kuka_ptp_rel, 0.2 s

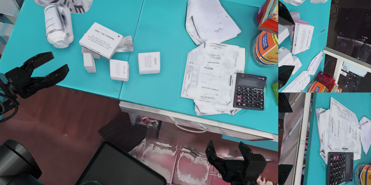R joints 16 -25 -10 -145 -14 70 29, 405 -221 22, 64 39 -66, 49 -87 -4, 103. L joints 18 1 76 -158 43 81 -48, 304 383 191, 92 -24 -30, -13 -93 34, 85. Camera 210 24 845, 21 13 -97, 54 -84 0

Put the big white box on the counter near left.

R: PTP_REL {A1 3.26, A2 -0.45, A3 -5.96, A4 -5.16, A5 -2.92, A6 -3.79, A7 5.74}
L: PTP_REL {A1 33.09, A2 0.03, A3 -30.63, A4 1.15, A5 18.33, A6 -44.07, A7 19.51}
L: GRIP(72.0)
